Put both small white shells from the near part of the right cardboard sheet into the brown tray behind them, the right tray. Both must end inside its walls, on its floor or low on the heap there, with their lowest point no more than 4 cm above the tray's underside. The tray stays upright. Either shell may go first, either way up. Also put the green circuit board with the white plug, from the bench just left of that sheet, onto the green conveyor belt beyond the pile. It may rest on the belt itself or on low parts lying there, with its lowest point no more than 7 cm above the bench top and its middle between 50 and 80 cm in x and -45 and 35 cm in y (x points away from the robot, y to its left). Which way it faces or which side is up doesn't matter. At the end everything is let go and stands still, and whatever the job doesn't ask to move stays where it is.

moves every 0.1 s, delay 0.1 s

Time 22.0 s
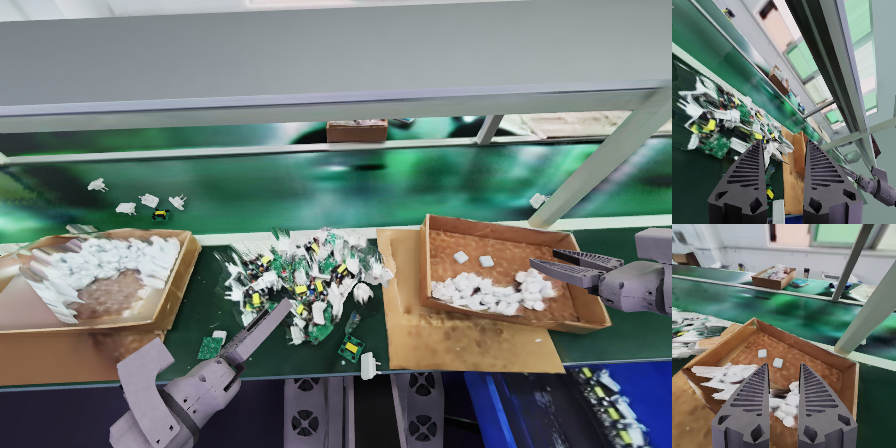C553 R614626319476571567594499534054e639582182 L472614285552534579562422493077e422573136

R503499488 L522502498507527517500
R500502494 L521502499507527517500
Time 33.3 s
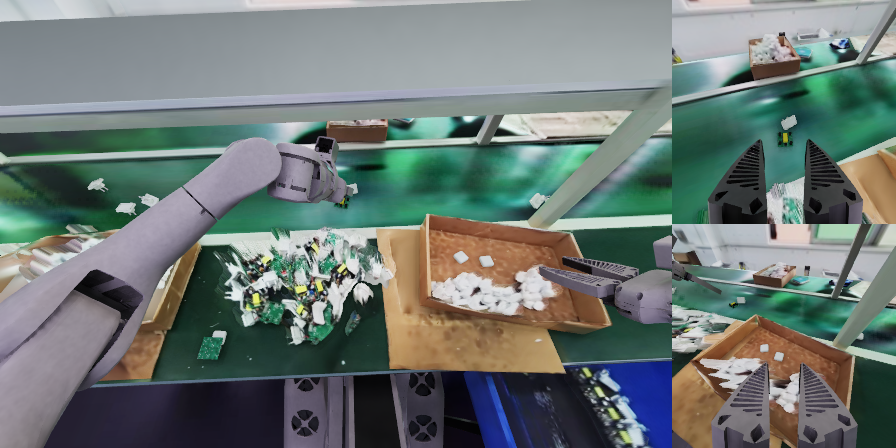C553 R616625314476572566594500535054e640578178 L500630377517577561597499475077e428558265

L501500498
hold
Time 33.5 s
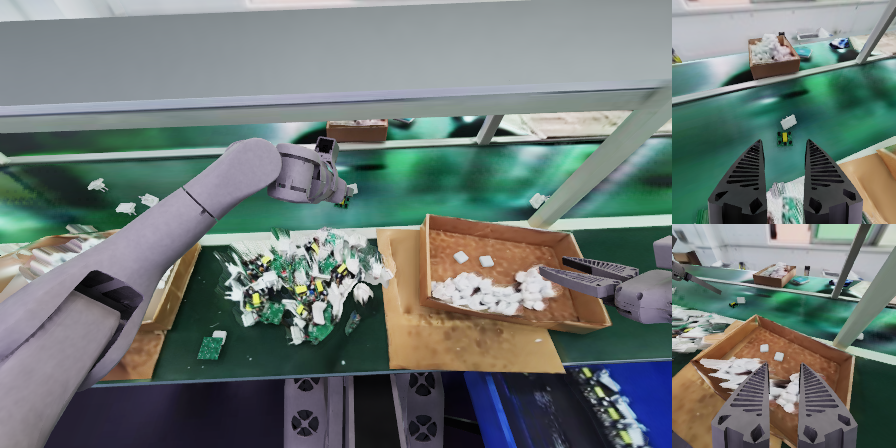C553 R616625314476572566594500535054e640578178 L500631377517577561597499475077e428558265

hold
hold
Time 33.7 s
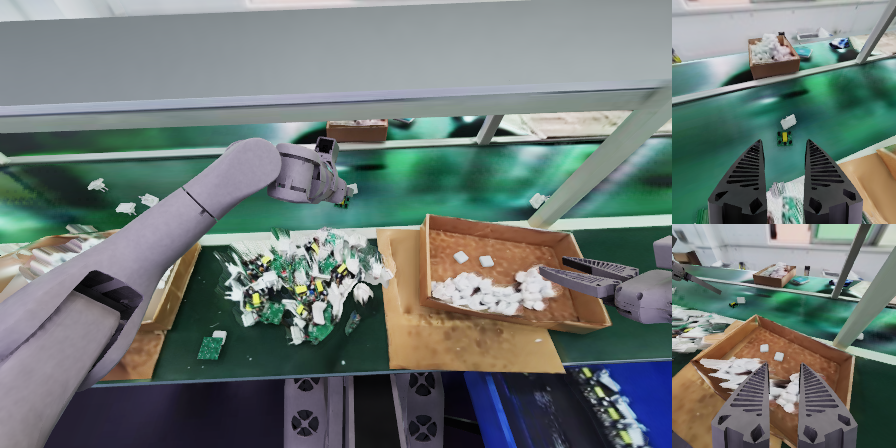C553 R616625314476572566594500535054e640578178 L500631377517577561597499475077e428558265

hold
hold
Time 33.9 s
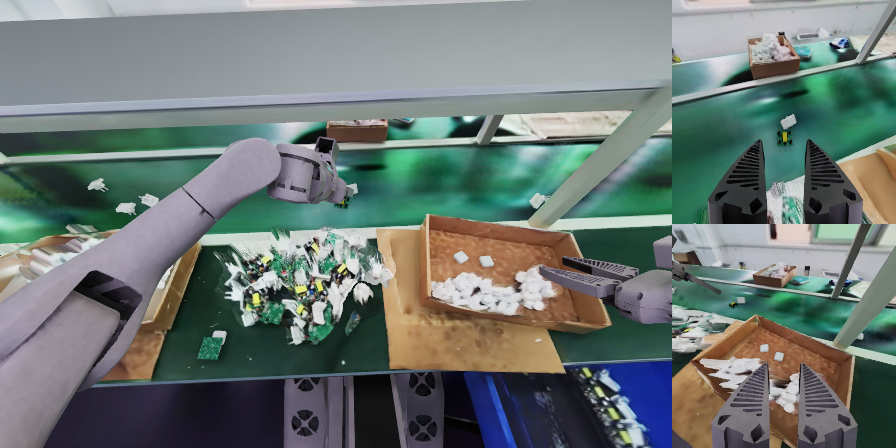C553 R616625314476572566594500535054e640578178 L500631377517577561597499475077e428558265

hold
hold
